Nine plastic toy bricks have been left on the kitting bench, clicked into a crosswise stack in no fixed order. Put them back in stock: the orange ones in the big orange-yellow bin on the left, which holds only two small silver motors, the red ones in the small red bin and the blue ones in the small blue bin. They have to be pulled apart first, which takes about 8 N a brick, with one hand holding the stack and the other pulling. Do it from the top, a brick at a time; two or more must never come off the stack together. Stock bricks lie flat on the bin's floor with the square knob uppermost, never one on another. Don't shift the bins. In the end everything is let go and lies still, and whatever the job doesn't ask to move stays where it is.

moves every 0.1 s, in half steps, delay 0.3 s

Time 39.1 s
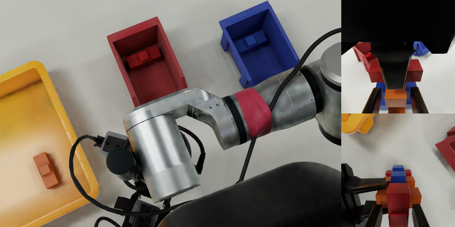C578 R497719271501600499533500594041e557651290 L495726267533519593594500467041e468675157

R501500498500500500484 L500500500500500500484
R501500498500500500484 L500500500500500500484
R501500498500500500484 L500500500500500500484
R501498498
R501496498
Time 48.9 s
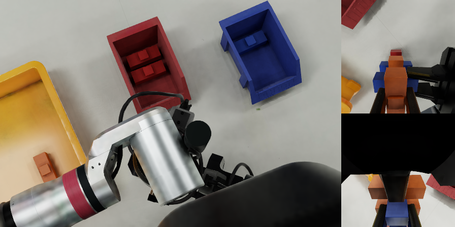C578 R501732270408520533534500594026e600678221 L497725271500600500594500467026e442662238

L500498500
L500496500
L500490500
L502486501e492478516
L502484501e490472520
R502504501 L502482501
L501486498
L501488498
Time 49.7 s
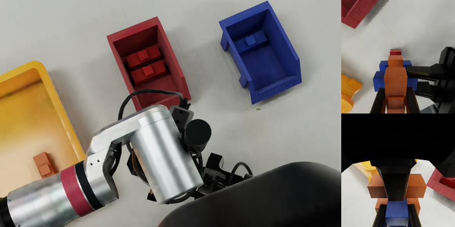C578 R501732271408520533533500594026e600678221 L497723271500600499594500467026e441660239

L500494500e494484511
Le495486509
hold
hold
hold
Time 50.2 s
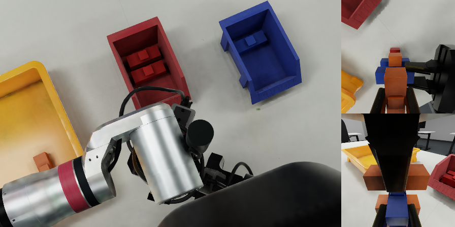C578 R501732271408520533533500594026e600678221 L497720271500600500594500467026e440657241

R500498500500500500517 L475488497500492500490
R500498500500500500517 L452474497500484500490
R500500500500500500512 L412480494500472500490
L385492488500464500490
L371510485497460501490e412470434
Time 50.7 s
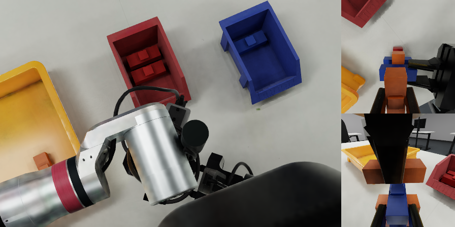C578 R501732271408520533533500594035e600678221 L494718271500600500595500470026e436655240

L373520486498460499490e424470430
R518500492 L370518487499458502490
R537500486 L371514485499458502490
R544502487 L370516487498458499490
R538500489 L368518486498458499490
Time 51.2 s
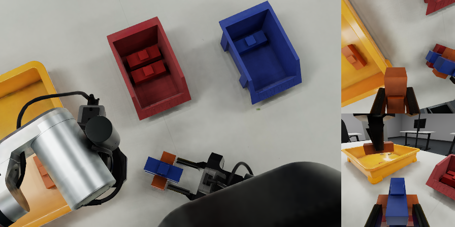C578 R501732270408520533533500594041e600678221 L464718269500600500600500503026e417648226

R520498493 L377534485499462502490
R507500498 L385548486499464502490e492508454
L432574487498478499490e509536476
L476592491498492499490
L503584493
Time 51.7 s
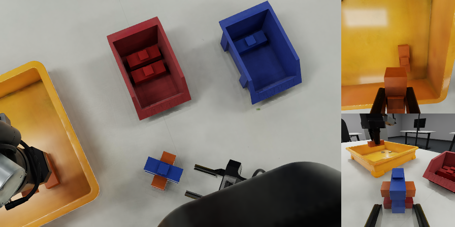C578 R509732268408520533533500594041e605675218 L431724267500600501592500539026e407643211

L502566494
L503544497
L502530494
L501518496
L501512496
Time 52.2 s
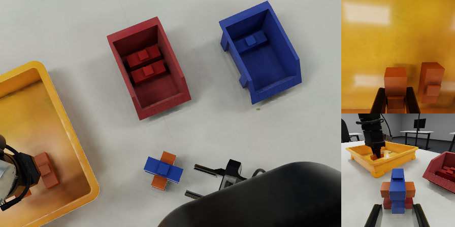C578 R509732268408520533533500594041e605675218 L425742267500600500589500545026e411651210

L501506496500500500514
L500504496500500500513
L501504496498500499509
L499502497
hold
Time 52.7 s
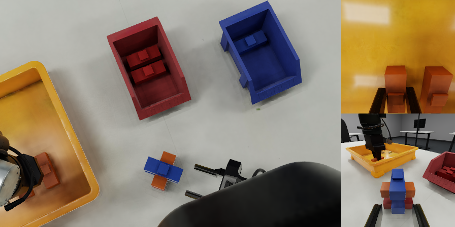C578 R509732268408520533533500594041e605675218 L425746266500600500589500545032e413653210

hold
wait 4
R501496498498500495500 L500482500
R501492496496498488500 L500462500
R501486492493496480500 L501434503502500501505
R504484491490498475500 L501416503504500500505
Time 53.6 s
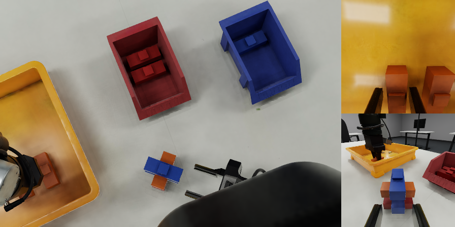C578 R509732268408521533534500594041e606674219 L425745266500600499589500545037e412653210

R498476493490496470500 L536426501524516492500
R496474494488494465500 L570442495542530484500
R489468500487494461500 L591468475548534482500
R485468505486494458500 L589482474553534486500
R480470507486494458500 L597496471554532488500e510516405
